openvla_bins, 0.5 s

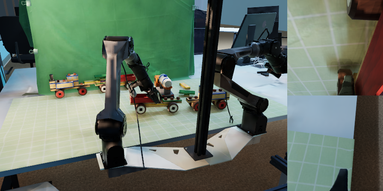R 633 -83 1026, 68 49 55, 47 28 -84, 72. L 55 17 1141, 47 80 38, -17 -34 93, 52. Camera 499, 0 -93 -36

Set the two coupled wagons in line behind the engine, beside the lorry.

128 128 128 128 128 128 183 128 135 131 127 128 127 101
